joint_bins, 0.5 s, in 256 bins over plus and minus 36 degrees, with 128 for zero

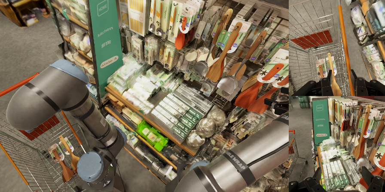R joints -147 -61 -100 -112 148 -94, 219 -415 1416, 69 49 -53, 57 -82 -1, 88. L joints -29 -107 -126 -23 90 27, 369 641 919, 12 21 -97, 56 -82 -11, 43. Camera -125 8 1884, 55 3 -84, 7 -100 1

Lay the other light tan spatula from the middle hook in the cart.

128 128 128 128 128 128 255 77 129 141 152 132 114 127
